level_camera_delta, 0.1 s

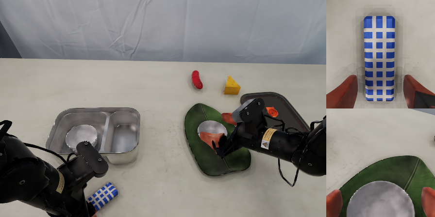R 147 437 377, -64 42 65, 72 1 70, 89. L -153 457 173, 13 98 14, 69 2 -72, 52. Camera 485, 1 70 71, 100 -2 0

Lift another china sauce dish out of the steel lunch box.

R487467486507497497507 L498447505499500500539
